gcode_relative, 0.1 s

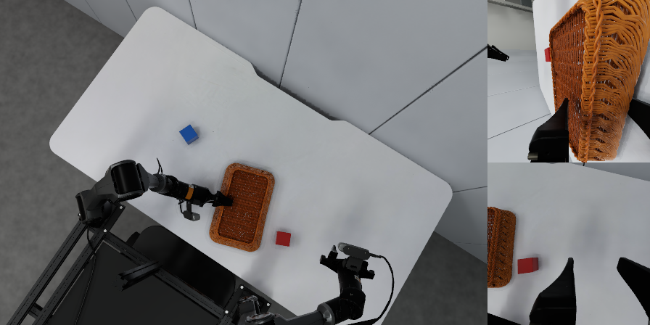R 310 -451 195, 51 14 -85, 27 -96 0, 65. L 245 -36 49, 26 -83 -49, -13 47 -87, 88. Camera 211 -145 1432, 14 9 -99, 54 -84 0

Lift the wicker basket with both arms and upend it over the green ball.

T1 G91 G1 X0.0 Y0.0 Z0.0 A0.0 B0.0 C0.0 S65.6
T2 G91 G1 X-2.5 Y10.0 Z13.0
